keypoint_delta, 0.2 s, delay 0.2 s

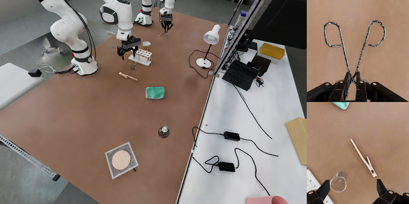R -143 590 824, 0 100 0, -84 0 -54, 89. L 189 665 1447, 0 100 0, -96 0 28, 17. Camera 760, 6 81 58, 100 -7 0

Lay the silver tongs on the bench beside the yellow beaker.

R500500500496500498504500502 L460508455515500496483500505
